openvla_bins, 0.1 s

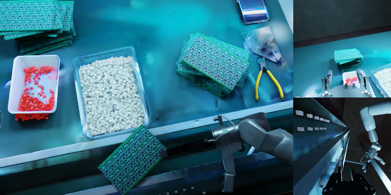R 50 156 889, -96 27 8, -14 -20 -97, 25. L -411 -73 771, 6 -82 57, 100 7 1, 70. Camera 982, 0 -35 -94

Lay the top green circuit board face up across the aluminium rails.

128 128 129 128 128 128 159 128 128 128 128 128 128 255
